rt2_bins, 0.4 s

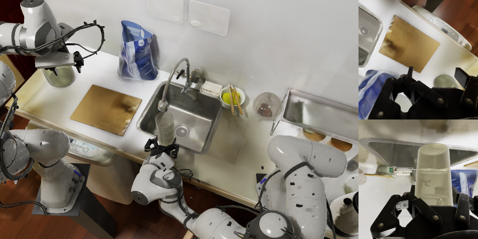R 166 22 116, 91 -20 -37, 22 98 -1, 74. L 338 432 334, 4 1 -100, -20 98 0, 88. Camera -428 -56 1222, 53 2 -85, 4 -100 0

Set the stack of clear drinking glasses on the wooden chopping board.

0 141 163 128 128 128 154 158 127 110 120 124 147 136 1
